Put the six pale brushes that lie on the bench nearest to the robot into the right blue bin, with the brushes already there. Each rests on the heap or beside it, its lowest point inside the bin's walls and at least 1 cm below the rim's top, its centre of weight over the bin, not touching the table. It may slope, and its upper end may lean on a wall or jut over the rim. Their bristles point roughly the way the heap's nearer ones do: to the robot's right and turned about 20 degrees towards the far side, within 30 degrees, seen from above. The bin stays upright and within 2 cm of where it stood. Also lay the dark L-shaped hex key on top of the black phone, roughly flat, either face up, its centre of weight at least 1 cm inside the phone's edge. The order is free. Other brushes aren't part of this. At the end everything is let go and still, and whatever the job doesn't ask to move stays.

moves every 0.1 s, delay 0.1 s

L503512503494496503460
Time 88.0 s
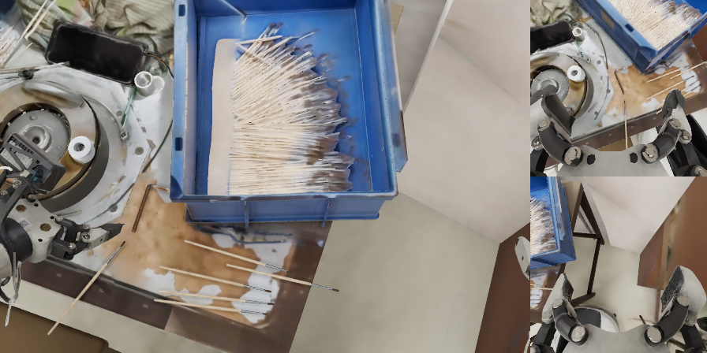C570 R583681295516560578598498481121e598682181 L439706319548558566581501441120e403694204

L505524506488492506460
L511529507487492506460
L512531509487492506460
L510522506491496503460e496503520
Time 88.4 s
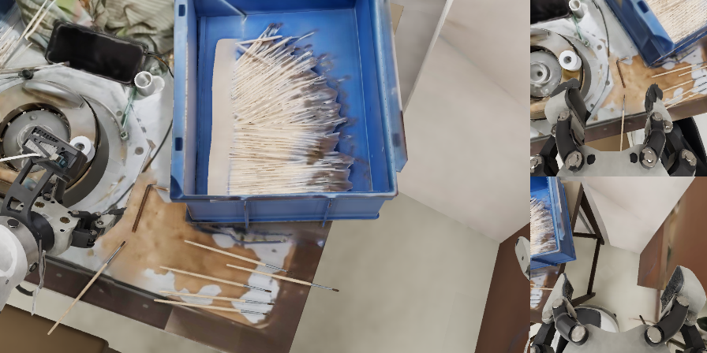C570 R583681295516560578598498481121e598682181 L440718321533574559588499452063e404696211

L510521507491495503460e493501522
L507530507488492507473
L509520505492496504487
L509520506492496503500
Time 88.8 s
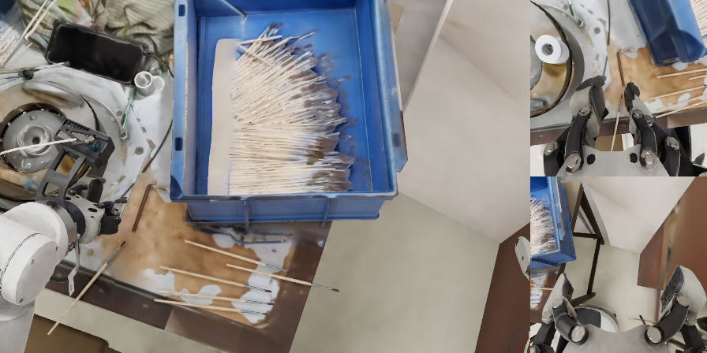C570 R583681295516560578598498481121e598682181 L444727324524582552591499459021e405698221

L507529507489493505500e500501530
L509524506491495504500e496499527
L506522506492496505500
L505522506491495504500
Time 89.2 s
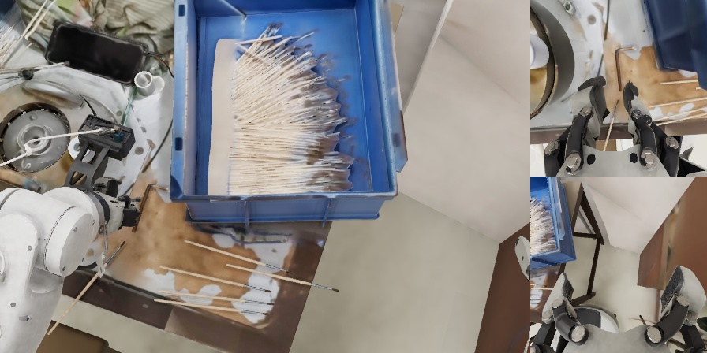C570 R583681295516560578598498481121e598682181 L445737326514590542595501468021e406698230

L507520506492495503500
L505516505494496503500e498497521
L504509502497498502500e490494515
L500507503
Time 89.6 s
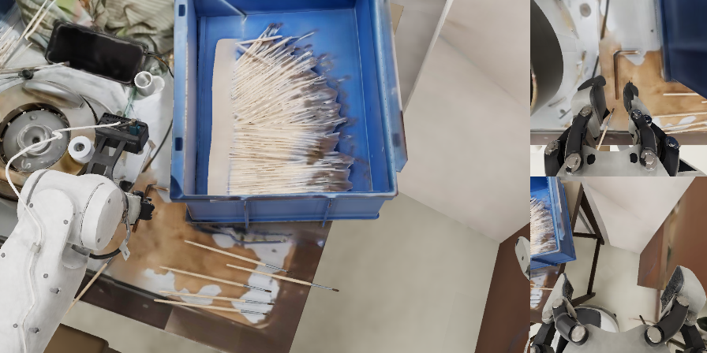C570 R583681295516560578598498481121e598682181 L447744328508594534596502474021e408698236

L502509503
L502509503
L502507502e491495507
L501506502e488494508
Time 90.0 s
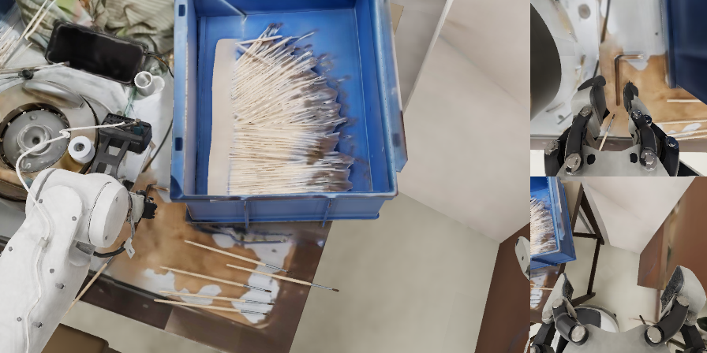C570 R583681295516560578598498481121e598682181 L448747329508594534596501474021e406697238

L499506502
L501506501
L501505502
L501504501e492495506
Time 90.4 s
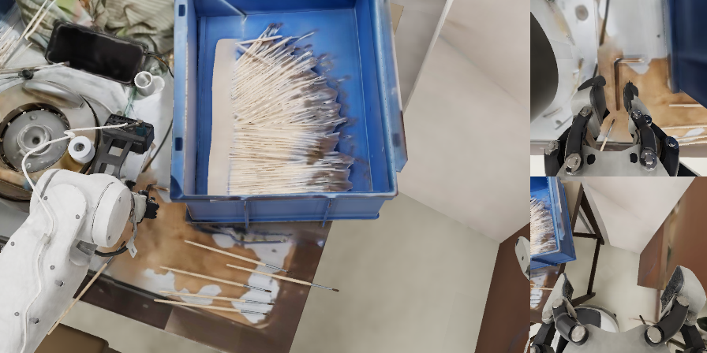C570 R583681295516560578598498481121e598682181 L448749330507594534596502473021e403696240

Le491495506
hold
hold
hold
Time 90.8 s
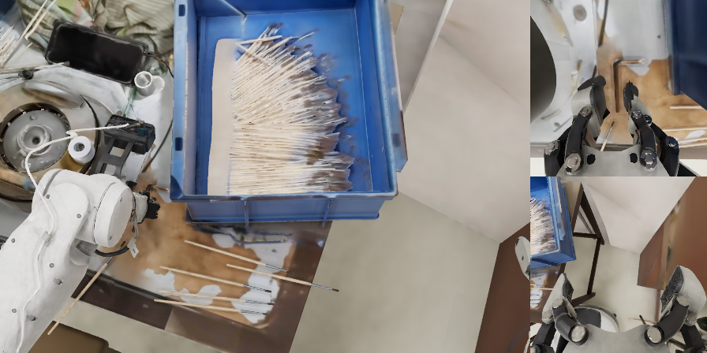C570 R583681295516560578598498481121e598682181 L448750330508594534596502473021e402695241

hold
L501502502
L501504503
L502505503
L503505502e495496507
L502504502e493495508
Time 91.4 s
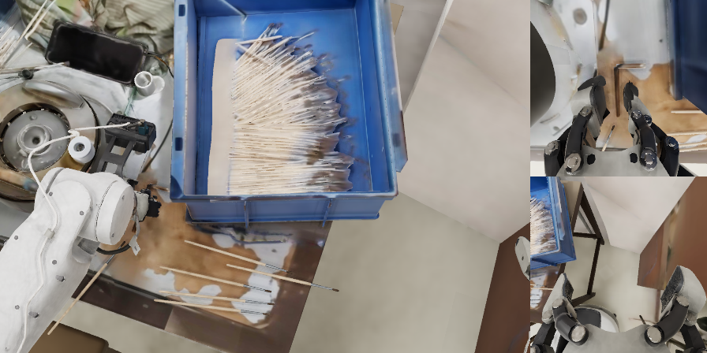C570 R583681295516560578598498481121e598682181 L449751331508594534596501474021e402695242

L499504502
L500503501499500500494
L500502500499500500494
L500502499500500500490
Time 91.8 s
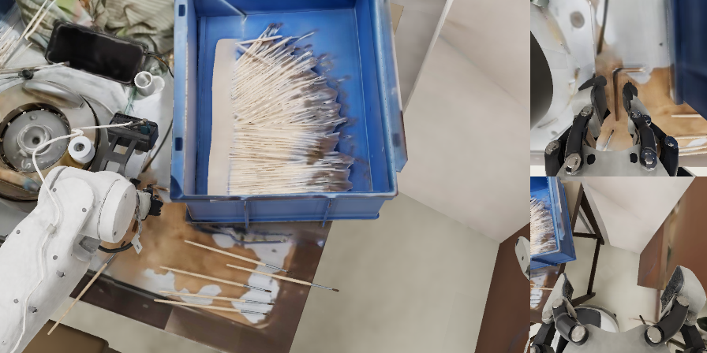C570 R583681295516560578598498481121e598682181 L448752332508594534596502474016e400693244

L501503499500500500491e492495505
L500503499499500500493e490494506
L498502499499501501495
L498502499500500501495
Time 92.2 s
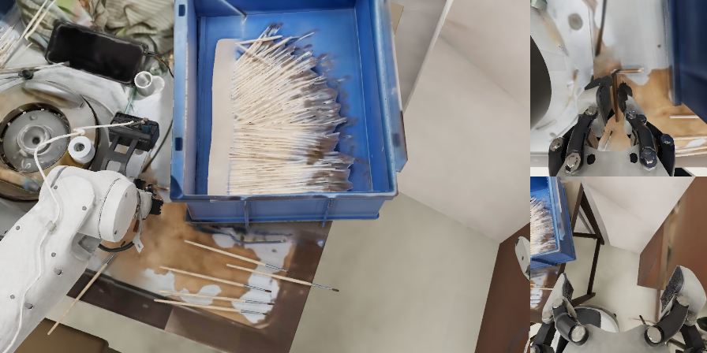C570 R583681295516560578598498481121e598682181 L449752332508594534596501473005e399692245

L499502498
L499502498
L500502498499500500504
L500502498
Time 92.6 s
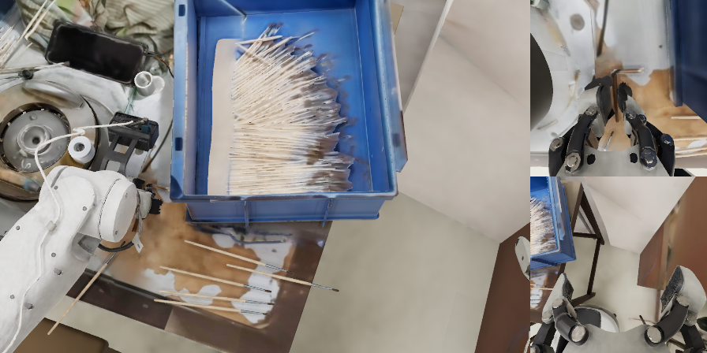C570 R583681295516560578598498481121e598682181 L449752332508594534596502474005e398692245

L500502498
L500502498
L500502498
L500502498
L500502498
L500502498
L500502498
L500502498
L499496496
L499491495
L498484496
L499479498e485491504
L499477497e482488505
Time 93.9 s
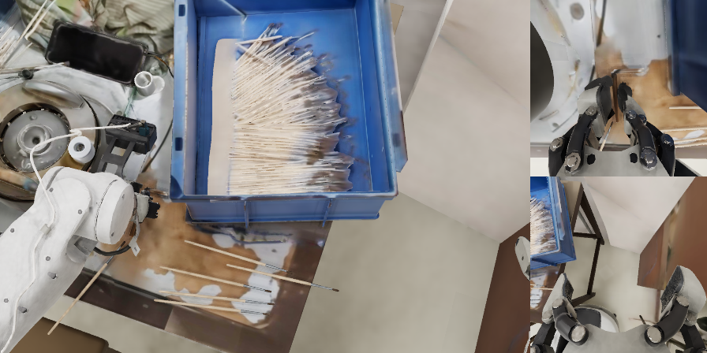C570 R583681295516560578598498481121e598682181 L448748329508594533597501474005e396691245

L498477496
L500484499
L501493501
L501497502
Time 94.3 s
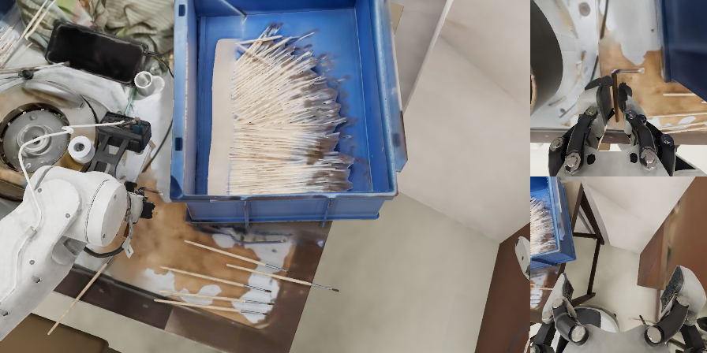C570 R583681295516560578598498481121e598682181 L447743327507594533596502473005e392688246

L501497502
L501497502
L501497502
L500497502
L500498502
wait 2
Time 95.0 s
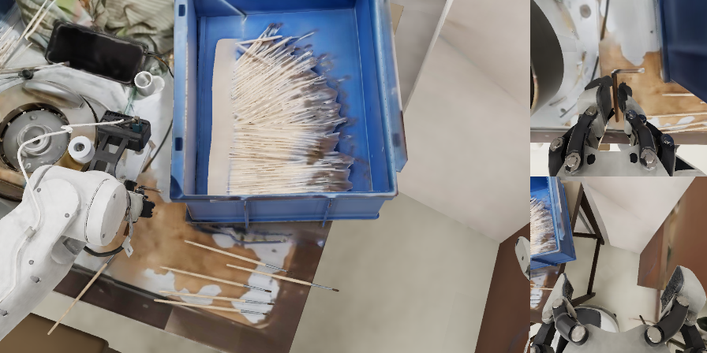C570 R583681295516560578598498481121e598682181 L448743328508594534596502474005e391687247

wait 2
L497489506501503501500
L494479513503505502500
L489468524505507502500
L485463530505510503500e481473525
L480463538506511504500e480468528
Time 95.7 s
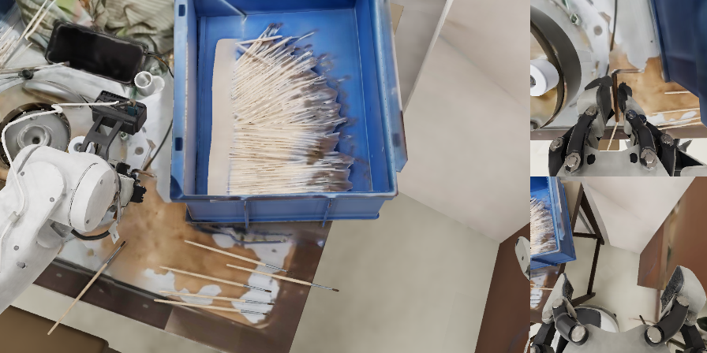C570 R583681295516560578598498481121e598682181 L444732335510592537593505464001e389683252

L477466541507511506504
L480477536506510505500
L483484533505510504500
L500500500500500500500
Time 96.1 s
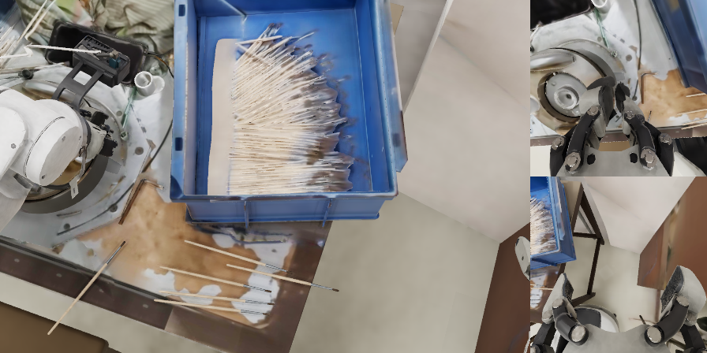C570 R583681295516560578598498481121e598682181 L436721350510590543585515450000e384675259

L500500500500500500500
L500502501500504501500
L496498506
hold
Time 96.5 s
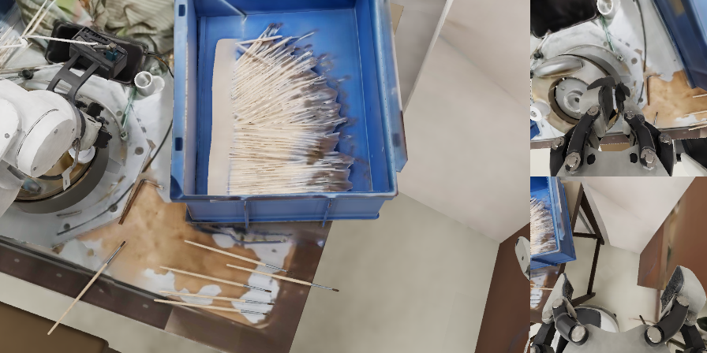C570 R583681295516560578598498481121e598682181 L437721351510589544585515450000e384674260

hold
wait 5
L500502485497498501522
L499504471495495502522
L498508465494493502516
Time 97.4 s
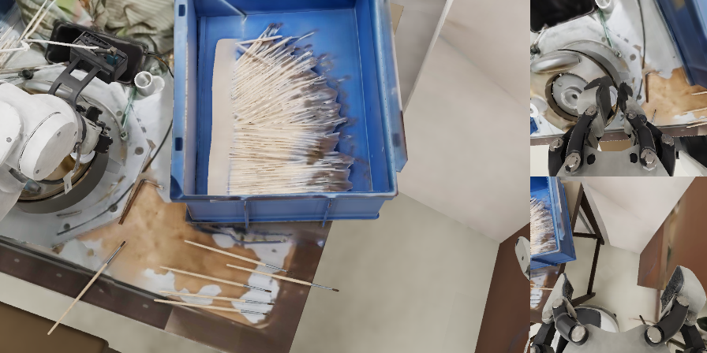C570 R583681295516560578598498481121e598682181 L436722345507591540587514453019e383673259

L497510465493493502500e485486496
L497511465492493503500e483481499
L496506479496496503500
L498512481495496502500
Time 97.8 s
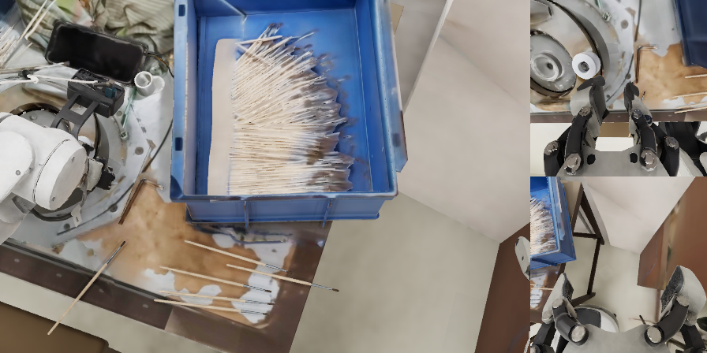C570 R583681295516560578598498481121e598682181 L435726333501595532590513460022e379670257

L495521476493492503500
L495525473492492503500e495491503
L505526485490491503500e508496517
L510526500489489506500
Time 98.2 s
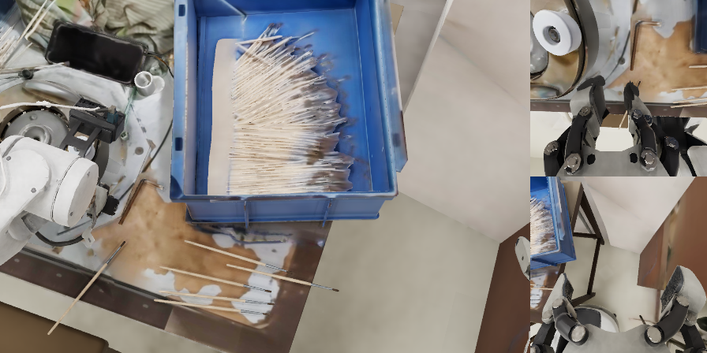C570 R583681295516560578598498481121e598682181 L434735324493598521594513469022e380669260

L520521512490489504500
L519514518493492503500
L514508519495494503500
L512507514496495502500
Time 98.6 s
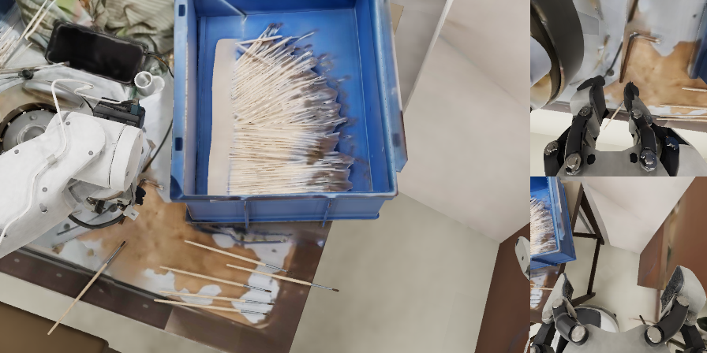C570 R583681295516560578598498481121e598682181 L441743329487599507597515480022e390669272

L508505511497496501500
L505507506
L502508504
L502508502e503491508
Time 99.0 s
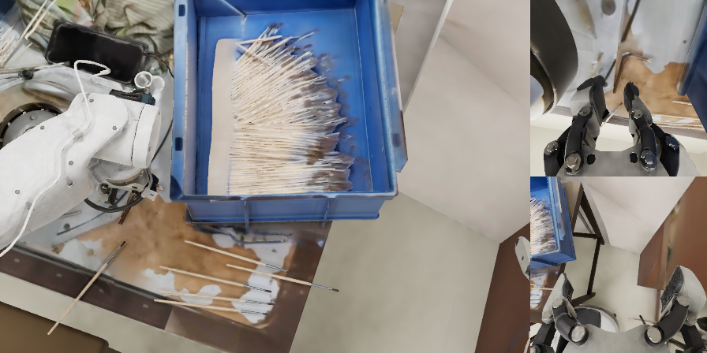C570 R583681295516560578598498481121e598682181 L443745332485599504597515483022e396668277

L501507501499499501500e502488510
L497504504
L500505503
L502505502
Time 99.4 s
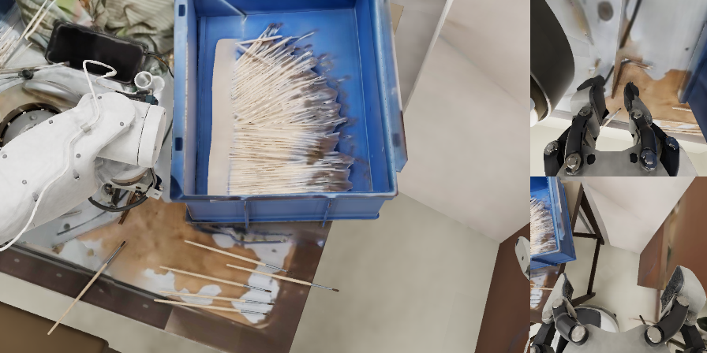C570 R583681295516560578598498481121e598682181 L444748332484599503597516483022e397665279

L501505501e502493505
L500504500e500492505
L497500502
hold
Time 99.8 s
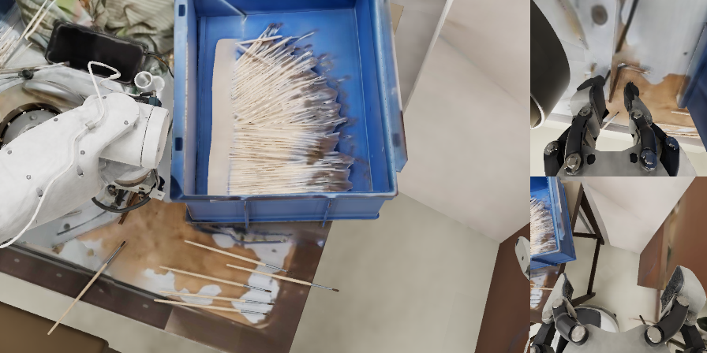C570 R583681295516560578598498481121e598682181 L444749333485599503597516483022e398664280

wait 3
L500501500
L502503500
L502505500
L501507499
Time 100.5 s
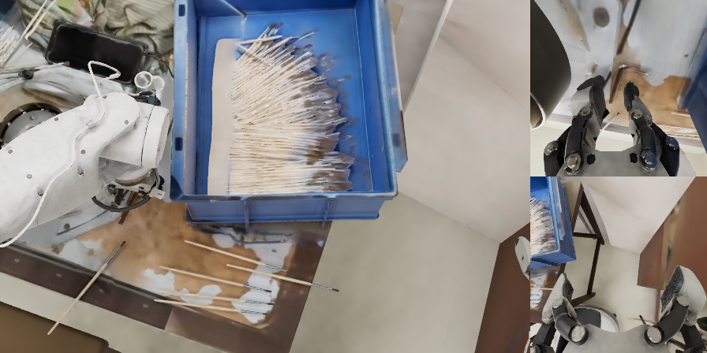C570 R583681295516560578598498481121e598682181 L445750333485599503597516483022e398664280

L499506499e500494504
L500505499e500493505
L497503502
L499503500500499500494
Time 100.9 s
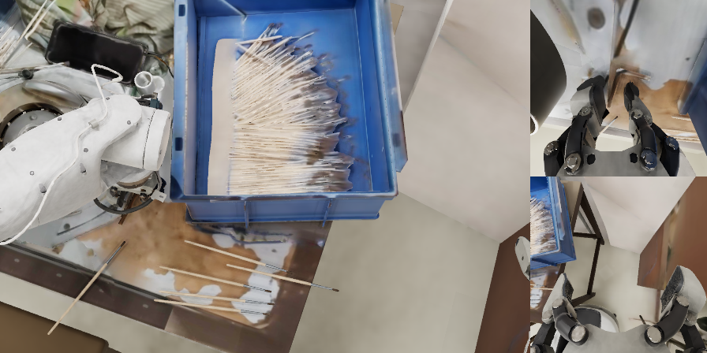C570 R583681295516560578598498481121e598682181 L445752333485599503597515483022e398663281

L499504500500499500494
L499504499500500500489
L500505498499500500490e501496503
L500505497499500500492e501495504
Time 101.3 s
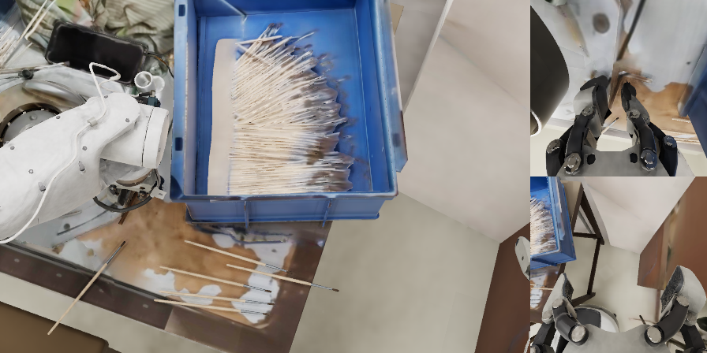C570 R583681295516560578598498481121e598682181 L445752333486599503598514485010e398663282

L498504497500501501494
L498503499500501501495
L498503499
L499502498
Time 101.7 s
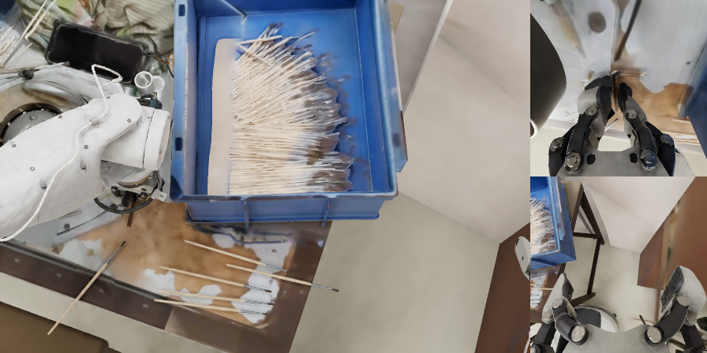C570 R583681295516560578598498481121e598682181 L445752333485599503598515484005e398662282

L499502498
L499502498500500500504
L499502498
L499502498
L499502498
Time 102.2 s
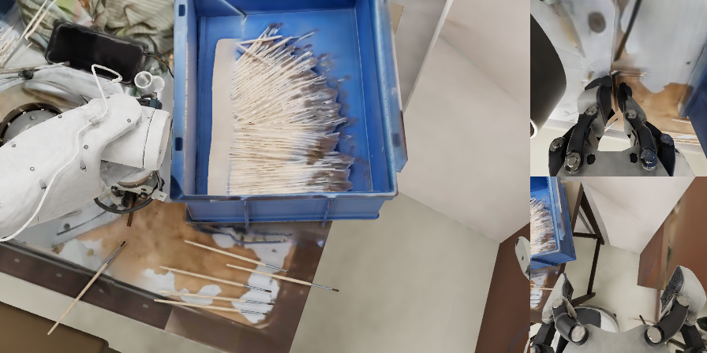C570 R583681295516560578598498481121e598682181 L445752333485599504598515484005e398661282

L499502498
L499502498
L499502498
L499502498
L499502498
L500496498
L501489498
L503478500
L505470503
L500463513504506501500
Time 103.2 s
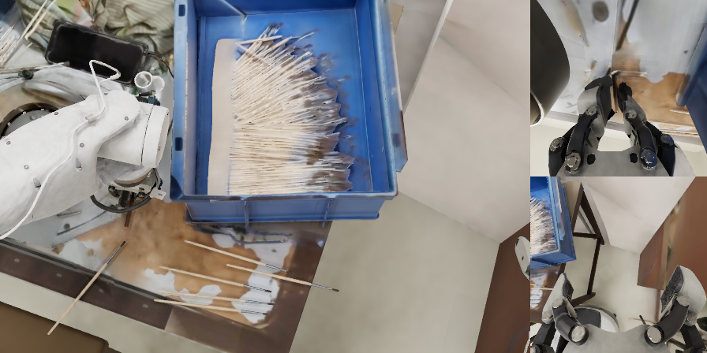C570 R583681295516560578598498481121e598682181 L445744333484599503597516483005e396657283

L495459523506512502500
L491458530508514502500e491469507
L489460533508515502500e491469505
L489467529507513502500
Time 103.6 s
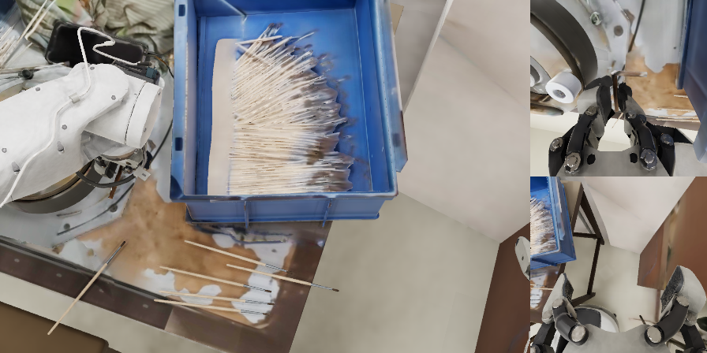C570 R583681295516560578598498481121e598682181 L441730343483598514592521467005e394650284

L492474522506509502500
L496487510503505501500
L500495503
L502499500
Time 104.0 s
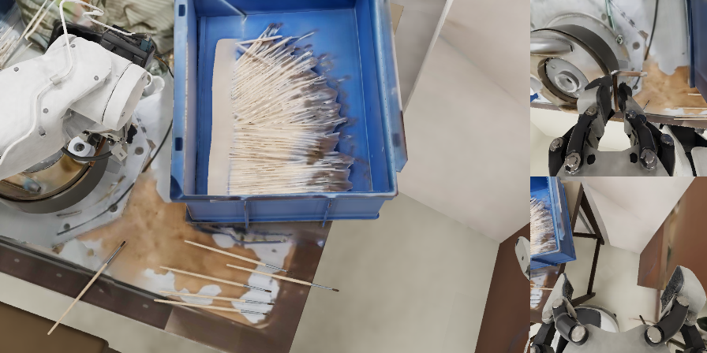C570 R583681295516560578598498481121e598682181 L439724348482596520589524461005e392645285

L502499500
L502499500
L502499501
hold
hold
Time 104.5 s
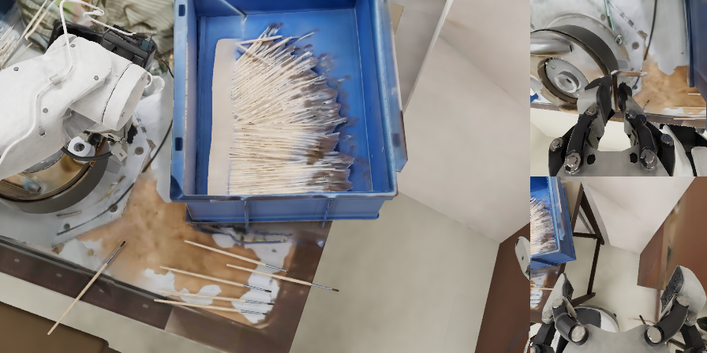C570 R583681295516560578598498481121e598682181 L439724349483596521588524460005e392645285

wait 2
L495495510502503500500
L490490520503507501500
L484487529505508502500
L484487532506509502500
L485490527505508502500
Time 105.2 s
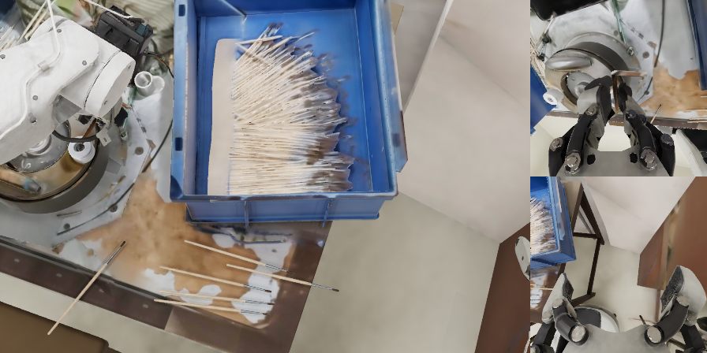C570 R583681295516560578598498481121e598682181 L435720358484595528583528451005e391643285

L485494528505509502500
L485497532506512503500e500493502
L488498523505508502500e501494502
L490503523505508502500
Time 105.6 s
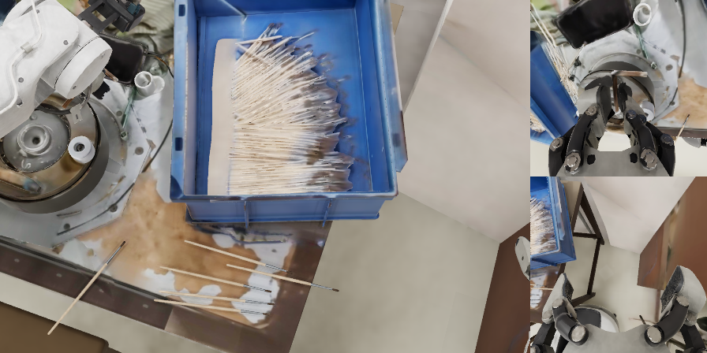C570 R583681295516560578598498481121e598682181 L430718369487592538574534442005e392642285

L490510529506511502500
L490510522504507502500
L493516519504508503500
L496521525506512503500
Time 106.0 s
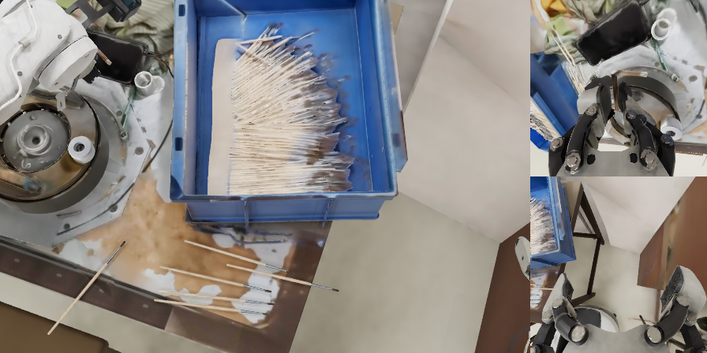C570 R583681295516560578598498481121e598682181 L428721380491588547564541436005e394643287

L495519516503508502500
L495521514503507502500
L498525520505510502500
L498525514504508503500
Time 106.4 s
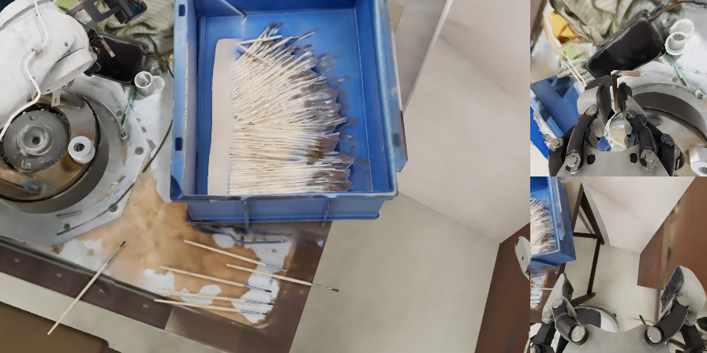C570 R583681295516560578598498481121e598682181 L428730389496584554553547430005e398646288

L496522511503506503500
L499521510503506501500
L497520507502505501500
L497516505501504502500
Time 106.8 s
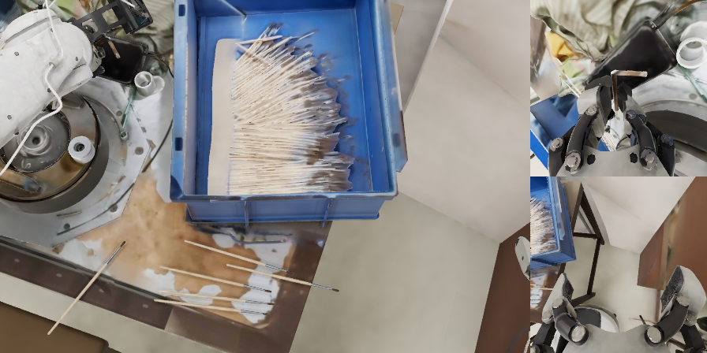C570 R583681295516560578598498481121e598682181 L428738393500581558546552428005e404651289

L498510504
L499509503
L498509502e507510499
L498509501e505509499
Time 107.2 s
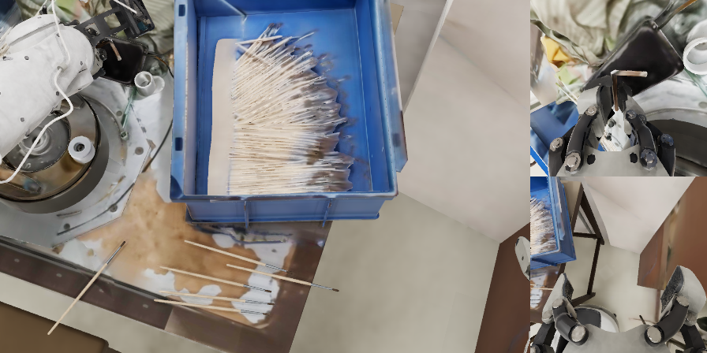C570 R583681295516560578598498481121e598682181 L427741395499581559543553427005e407653290

L499508500
L500506501
L500507501
L499507501
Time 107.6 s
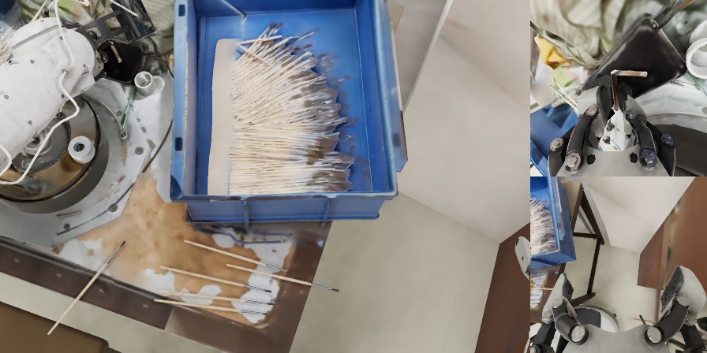C570 R583681295516560578598498481121e598682181 L427744395500581558544553427005e410656290

L499506501
L498503500
hold
hold
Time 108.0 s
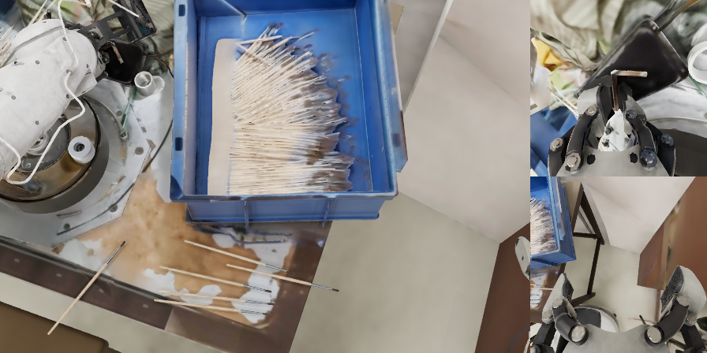C570 R583681295516560578598498481121e598682181 L427745396500581558544553427005e412656290

hold
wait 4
L500500500501500500514
L500499500501500500513
L500499500500500500509
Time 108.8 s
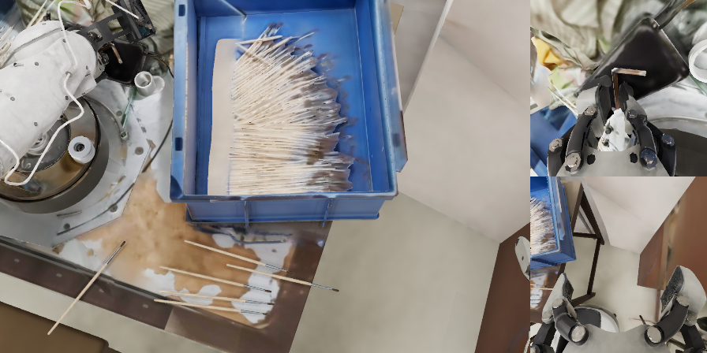C570 R583681295516560578598498481121e598682181 L427745395500581559544553427016e411656290

hold
L502486495
L503473489
L507464476496497498500
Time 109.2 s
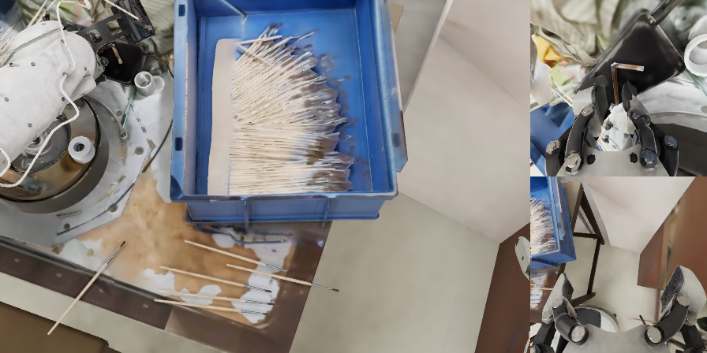C570 R583681295516560578598498481121e598682181 L426740393498581558544553427017e405653289

L513464462491493496500
L516470463492494496500
L513476469494496497500
L510481469494496498500
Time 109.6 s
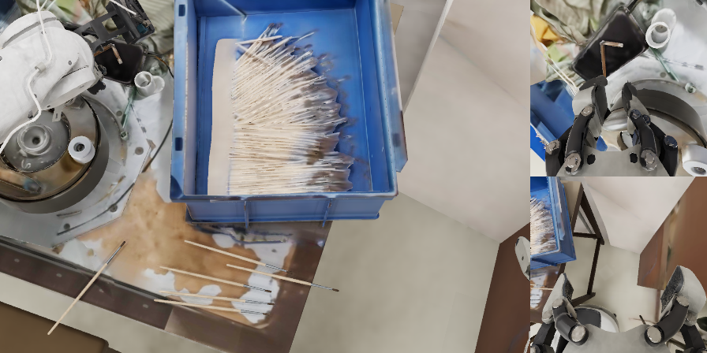C570 R583681295516560578598498481121e598682181 L431729376496589546553541426017e393647285

L507486480496497498500
L506488479496497498500e489500493
L503488471495495498500e486500490
L506488466494495498500
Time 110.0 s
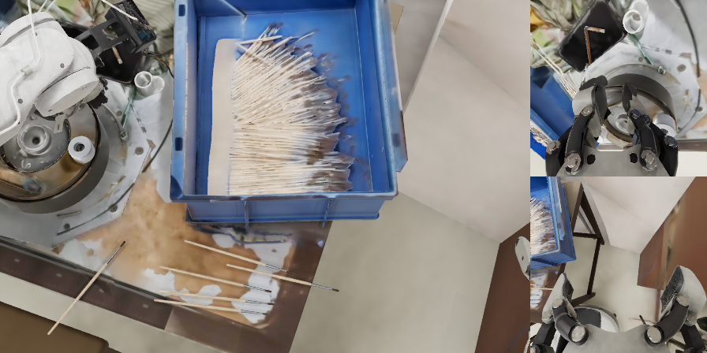C570 R583681295516560578598498481121e598682181 L432724367496591540558535427017e388645283

L504492477496497499500
L503494477496497498500
L500495469495496498500
L500495464495496499500
